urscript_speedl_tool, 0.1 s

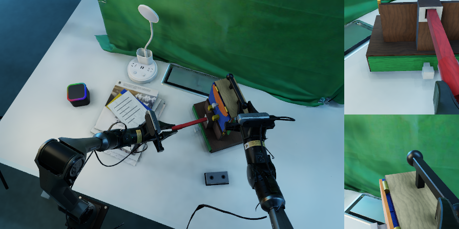R 226 736 369, -4 16 99, 100 2 4, 24. L 2 907 359, 88 36 30, 31 4 -95, 17. Camera 1020, 0 91 42, 100 0 0

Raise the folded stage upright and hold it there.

speedl(in_tool([0.000, 0.000, 0.000, 0.00, 0.00, 0.00]), a=5) # right
rq_move(212) # right
speedl(in_tool([0.012, 0.001, 0.029, 0.00, 0.00, 0.00]), a=5) # left
rq_move(255) # left
